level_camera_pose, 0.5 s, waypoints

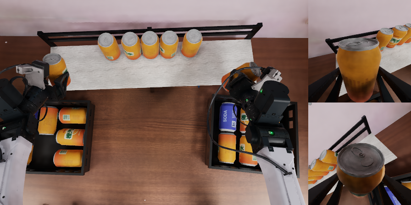R 275 637 207, 0 58 82, 81 47 -34, 65. L -329 631 226, 27 46 84, 95 -2 -30, 66. Camera 849, -1 98 19, 100 1 0
R569659302500558582581547466065 L418658307527546584595498470066

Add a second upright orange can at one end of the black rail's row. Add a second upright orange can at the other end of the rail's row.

R555657328494530595599512503025 L434659329541504591591500459024
